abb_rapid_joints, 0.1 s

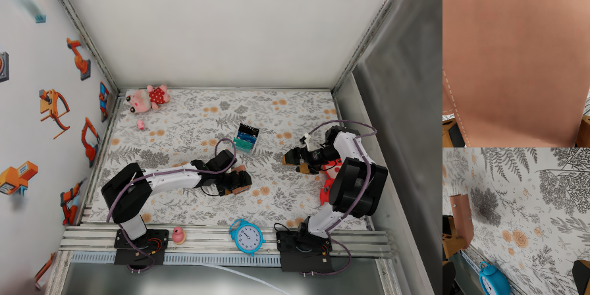R joints -17 98 66 -75 -42 -24, 264 -273 110, -1 70 -72, 0 -72 -70, 92. L joints -56 100 59 -16 19 -68, 191 -69 63, 1 -62 -79, 15 -78 61, 78. Camera -118 -12 946, 48 2 -87, 2 -100 -1
T_ROB_R: MoveAbsJ [-17.1,98.0,66.5,-74.6,-41.5,-24.0], vmax, fine, tool0;
T_ROB_R: g_MoveTo 92.4;
T_ROB_L: MoveAbsJ [-55.5,100.5,58.6,-15.6,19.4,-68.3], vmax, fine, tool0;
T_ROB_L: g_MoveTo 77.7;

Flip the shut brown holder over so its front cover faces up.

T_ROB_R: g_MoveTo 93.0;
T_ROB_L: MoveAbsJ [-50.7,93.0,49.6,0.6,29.5,-66.1], vmax, fine, tool0;
T_ROB_L: g_MoveTo 73.0;
